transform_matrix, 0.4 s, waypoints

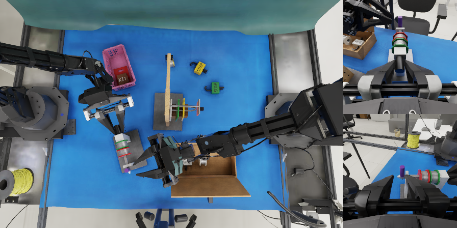R -181 75 148, -35 91 -22, 94 35 0, 25. L -63 155 113, -88 -31 -36, -33 94 -1, 18. Camera -132 -15 771, 19 0 -98, 2 -100 1
right matrix: -0.076 0.935 -0.345 -0.181 0.211 0.353 0.911 0.075 0.975 -0.003 -0.224 0.148; gripper: 0.025
left matrix: -0.340 -0.332 -0.880 -0.063 -0.112 0.943 -0.313 0.155 0.934 -0.008 -0.357 0.113; gripper: 0.018

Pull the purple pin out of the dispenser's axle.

right matrix: -0.065 0.937 -0.344 -0.187 0.191 0.350 0.917 0.107 0.979 -0.006 -0.202 0.144; gripper: 0.024
left matrix: -0.340 -0.331 -0.880 -0.063 -0.112 0.944 -0.312 0.155 0.934 -0.007 -0.358 0.113; gripper: 0.014
